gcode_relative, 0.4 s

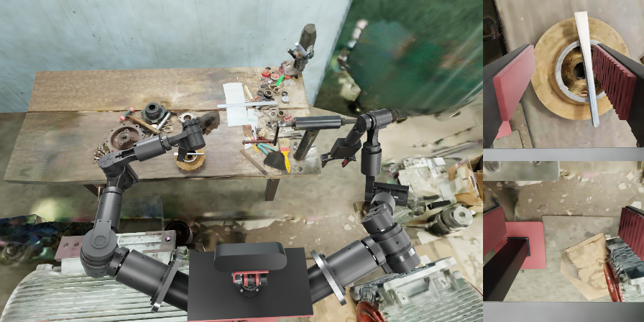R 450 -431 153, 3 1 -100, -2 -100 -1, 86. L 553 278 129, 19 26 -95, 97 -20 14, 49. Camera -136 30 1343, 47 -3 -88, -4 -100 1

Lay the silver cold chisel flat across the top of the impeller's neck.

T2 G91 G1 X-38.1 Y36.8 Z31.0 A0.6 B-0.8 C-8.9 S50.2
